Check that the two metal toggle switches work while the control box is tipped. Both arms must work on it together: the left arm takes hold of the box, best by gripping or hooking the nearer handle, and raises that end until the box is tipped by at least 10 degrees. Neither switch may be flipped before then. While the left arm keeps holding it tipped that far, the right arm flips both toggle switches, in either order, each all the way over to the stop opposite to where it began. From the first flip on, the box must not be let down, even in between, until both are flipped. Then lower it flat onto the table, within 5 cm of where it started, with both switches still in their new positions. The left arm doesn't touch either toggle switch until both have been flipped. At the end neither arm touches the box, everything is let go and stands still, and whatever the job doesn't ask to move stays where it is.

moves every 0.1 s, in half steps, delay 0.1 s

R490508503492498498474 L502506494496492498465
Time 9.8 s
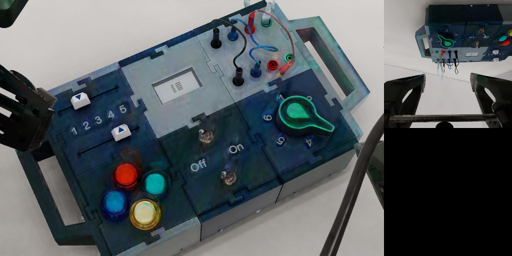C566 R546620303466577555412495452065 L459638321512591539412492546066

R482516507486498497474 L501512490492484498465
R469518512478498495485 L505520482488474497478
R457516517474496494500 L507526476486466497500
R449518517470494494500 L506528472484464497500
R447516519470494494500 L506526472484466497500
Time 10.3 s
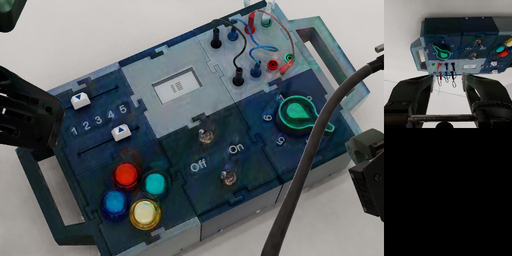C566 R542626305470586541413492452040 L459642317508594533404498529031

R447514519470494494500 L506526472484464497500
R445514517470494494500 L506528472484464497500
R445514517470494494500 L506528472484464497500
R445514517470494496500 L506528472484464497500
R447516515470494494500 L506528472482464497500
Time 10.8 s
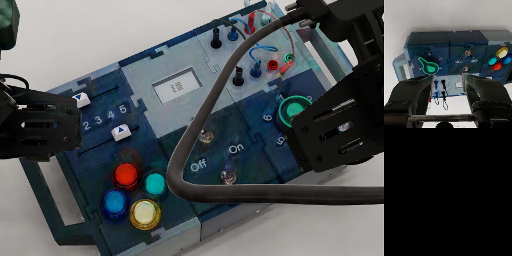C566 R532633308476596516413486453040 L461648311503597523400504499031

R447516517470494494500 L506528472482464497500
R449520515470494496500 L504530474482462497500
R453522513470494496500 L504532474482462497500
R459522511474494496500 L505530478484464497500
R465520510476494495500 L505530482486468495500
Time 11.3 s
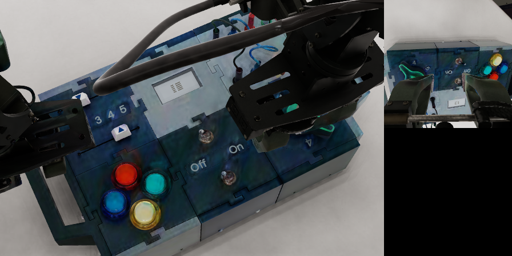C566 R524641311482598489413479455040 L462655306501600510405504469031

R472512508482494499500 L503524486490474497500
R478504505488496501500 L500518492492480496500
R484494505 L498510496496488498500
R488486505 L496504498498494500500
R490482505 L496500498
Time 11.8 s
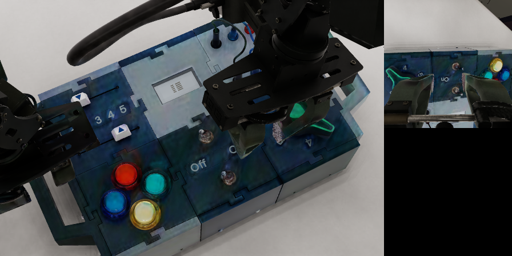C566 R521647312486596475413476456040 L463659303503600504410504456031

R490480505504498504500 L496500498
R492480504504498504500 L496500498
R492480504504498504500 L496500498
R492484502
R494486502
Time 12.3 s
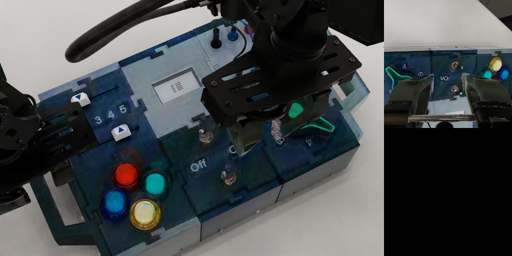C566 R520646312486596476414476456040 L463659303502600504411504455031

R496488500
R496492500
R498496498
hold
hold
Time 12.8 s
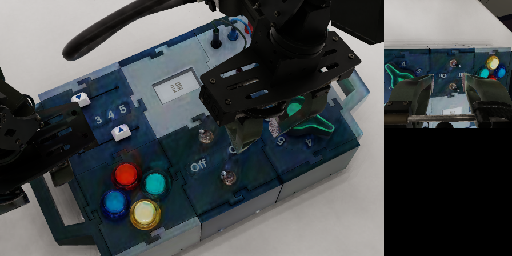C566 R519645312485596477414476455040 L463659303502600503411504455031

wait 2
L498510502
L494522502498500502500
L494534502496500502500
L496542498494500504500
L500534498
L500526498
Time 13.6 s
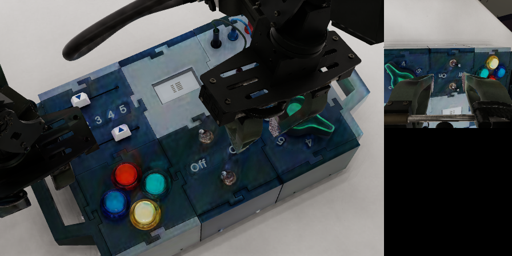C566 R519645312485596477414476455040 L462665304501600502411502454031

L500516496
L500508496
L500504498
L500504498
L500504498
hold
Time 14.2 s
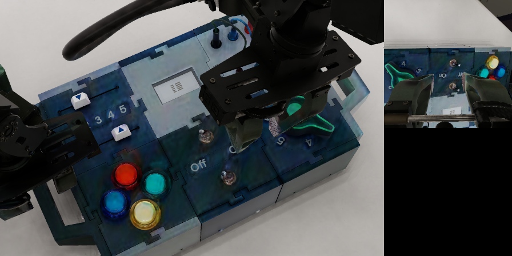C566 R519645312485596477414476455040 L462667304501600502411501454031

hold
hold
hold
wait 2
L500500498498502500469
L500498500498502500469
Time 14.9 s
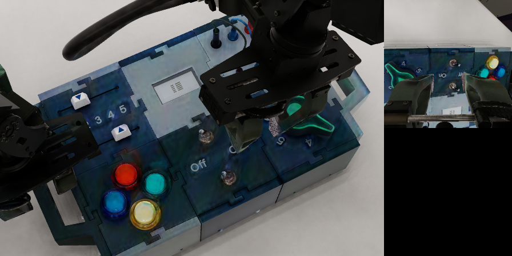C566 R519645312485596477414476455040 L462667304500600501411501454024

L500500500498500500484
L500500500500500500486
L502498500500502500486
L500500500500502500486
L502488502498500504490
R500502498 L504476504494500506490
R498504500 L510456507493502512490
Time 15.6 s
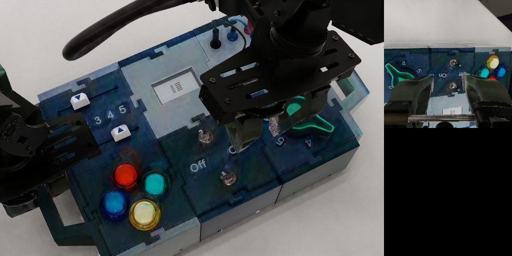C566 R519645312485596477414476455040 L462666303499600499412498453015

R498508500 L513442511491502515490
R498514500498500498500 L517436513491502517490
R500516496 L517440513493502514490
R500520494 L515450511495504512490
R498520496 L513458511498504508490
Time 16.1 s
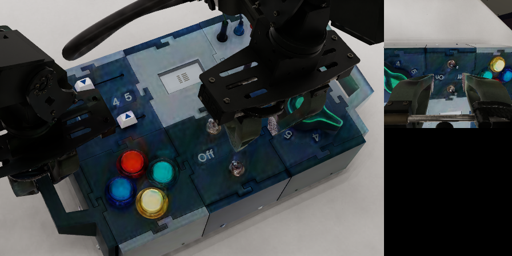C566 R519645313485596478414476455040 L464657304488599491413486453015

R500522494494500496500 L513464511498504506490
R502524492494500496500 L511470511498502506490
R500522494494498496500 L511472511
R500520494 L511476509500502504490
R500514494 L509482509
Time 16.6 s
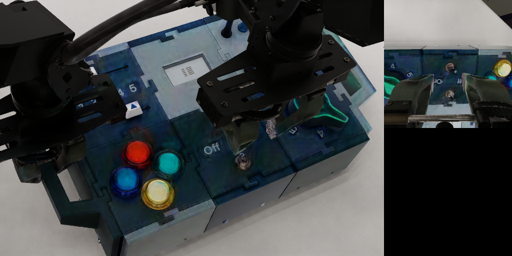C566 R519647312485596476414476455040 L465652305484598488413480455015

R500514494 L509482509502502504490
R500514496 L509480509
R500516496 L511478511500502504490
R500516494 L507482510
R500514494 L506486508
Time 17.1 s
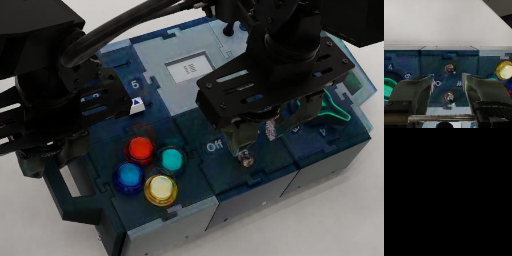C566 R519648313486596476414476455040 L466649306481597486414477455015

R500514494 L506490508
R500514494 L504492508
R502512494 L504492508
R502508494 L504492508
R500506496 L506492508
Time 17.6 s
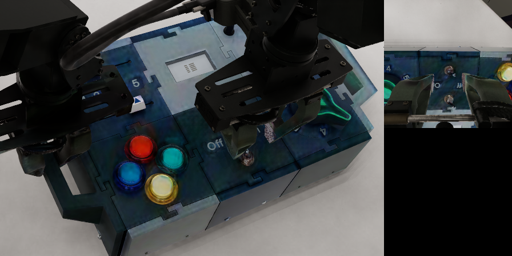C566 R519649312486596475414476455040 L466649306481597486414477455015

L504494506
L504496504
L504498502
L504498502
L504498502
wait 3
R508500505502500496500
R517502509505500492500
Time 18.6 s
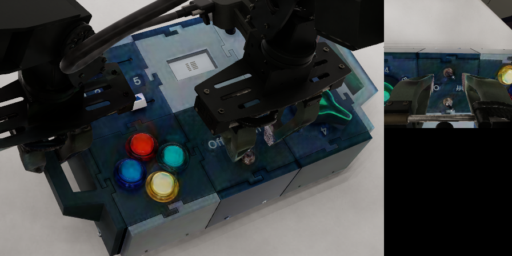C566 R519650312487596475414476455040 L466648306480597487414476456015

R523504515507498488500
R527506514507498486500
R527504514507498486500
R527502516507498488500
R519502513505500492500
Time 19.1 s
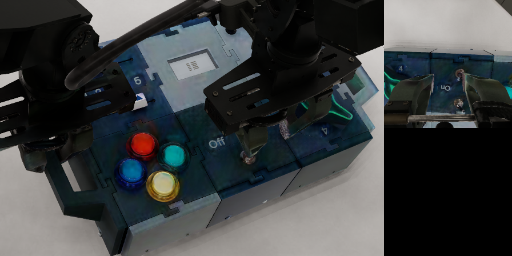C566 R524651314496598479413486452040 L466648307480597487414476456015

R513500509504502494500
R492498504500504506500
R470496500497506516500
R453496515504510526500
R446494529512512529500
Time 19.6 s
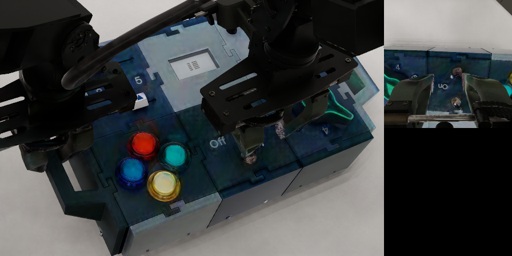C566 R521651314491597479413482453040 L467648307481597487413477455015

R453494547520514525500
R463494554523514521500
R481496547521510513500
R494498536516506505500
R510500525512504495500
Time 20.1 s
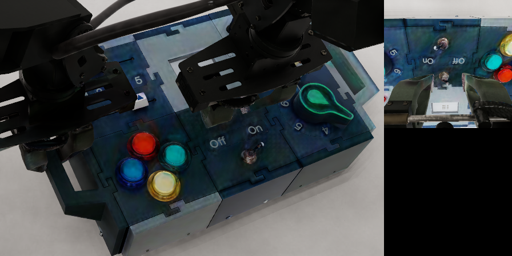C566 R512650322475597493413475457040 L467648307481597487413477455015

R521502523509502491500
R527504520509502487500
R529504520509502487500
R531504520507502486500
R531502518507502486500
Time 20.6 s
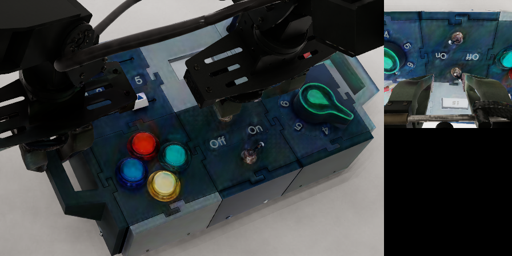C566 R516651325482598500412484455040 L467648307481597487413477455015

R523500517505502492500
R515500513504500494500
R504484508500502502500
R494466504496502508500
R501438510498502508500
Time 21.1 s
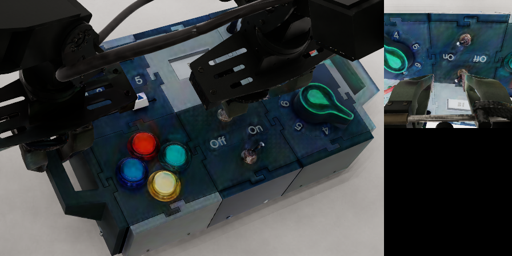C566 R518651325486599500412488455040 L467648307481597487413477455015

R509412519502502506500
R509428521506504506500
R505456518506504504500
R501476516506502504500
R501480514
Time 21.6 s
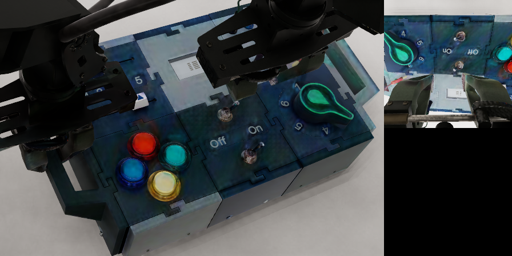C566 R519643326484599498412485456040 L467648307481597487413477455015

R501480514504502504500
R501480514504502504500
R501486512
R500490508
R500496504
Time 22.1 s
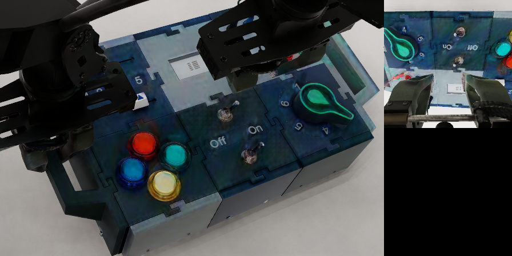C566 R519641327483599500412485456040 L467648307481597487413477455015

hold
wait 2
R507496484 L496512496502500496490
R512492469 L492522495506500494490
R521490447 L485542491507500488490
R526492432 L481554487509500485490
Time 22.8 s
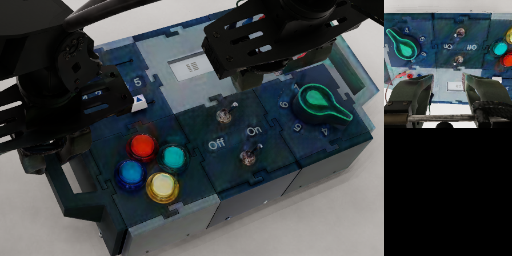C566 R520638325482598501412484456040 L466650306483598490413480455015

R527492424 L481562485511500483490
R527492420 L481564483511500481490
R525494424 L483560487509500483490
R526498428 L485554489509500485490
R521504443 L489542489505500490490
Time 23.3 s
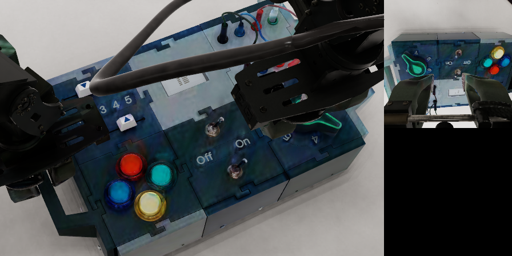C566 R526633310481598502412484456040 L463663305497600499411497455015

R515506455 L491536489502500494490
R510512471496500496500 L493524490
R507514482496500494500 L493516490
R503516488496500494500 L495512490
R503518488496498496500 L495510490
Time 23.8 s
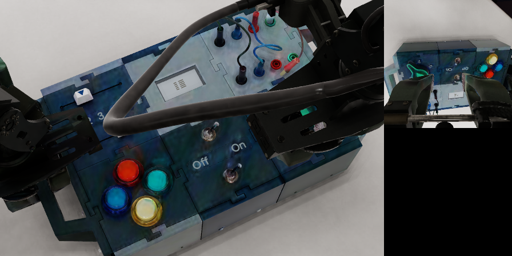C566 R528632306481598502411484456040 L462666305501600502411501454015

R501516490 L495510490
R501516490 L495510490
R500512494 L496508492
R500512494 L496506492
R500508496 L496504494
